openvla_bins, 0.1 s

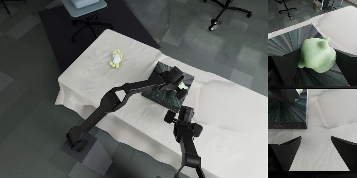R 267 170 944, 30 -6 95, 87 42 -25, 86. L 267 -17 1049, 61 5 79, 51 74 -44, 76. Camera 996, 0 -51 -86

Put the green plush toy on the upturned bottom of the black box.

128 128 128 128 128 128 255 128 128 128 128 128 128 255
